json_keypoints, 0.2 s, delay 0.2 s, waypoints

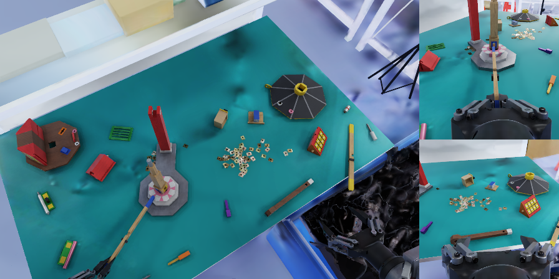R 295 -326 146, 78 22 -59, 27 -96 1, 90. L 264 261 63, 69 -51 -51, -59 -81 1, 8. Camera 167 11 906, 45 -5 -89, -12 -99 0
{"right": {"points": [201.3, -352.2, 217.0, 279.7, -273.6, 145.7, 309.8, -379.1, 146.9]}, "left": {"points": [180.7, 322.5, 124.2, 255.9, 249.9, 63.6, 272.2, 272.3, 63.2]}}

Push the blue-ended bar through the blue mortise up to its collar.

{"left": {"points": [194.6, 312.2, 125.3, 272.0, 242.1, 65.2, 283.9, 258.2, 65.0]}}
